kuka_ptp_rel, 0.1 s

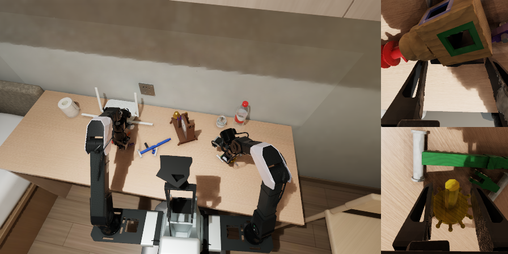R joints 24 106 -64 26 -10 -29, 334 -219 44, 28 -1 -96, 74 -63 23, 36. L joints 1 129 -102 64 11 22, 365 369 25, -17 18 -97, -40 -91 -10, 58. Camera -130 -29 989, 56 2 -83, 5 -100 2

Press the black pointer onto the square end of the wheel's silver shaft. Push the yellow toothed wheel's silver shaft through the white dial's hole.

R: PTP_REL {A1 0.03, A2 0.02, A3 -0.58, A4 0.84, A5 0.19, A6 0.03}
R: GRIP(0.0)
L: GRIP(16.4)
